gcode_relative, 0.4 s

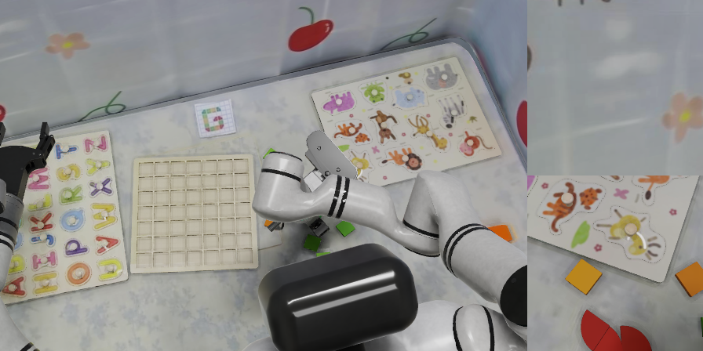R 309 -98 22, 9 -24 -97, -92 -38 1, 24. L 513 327 221, 93 -26 -27, -27 -96 -1, 64. Camera -47 97 1212, 36 -11 -93, -28 -96 0

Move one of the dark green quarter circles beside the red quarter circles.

T1 G91 G1 X-0.4 Y0.0 Z-7.7 A0.0 B-0.1 C0.1 S19.6
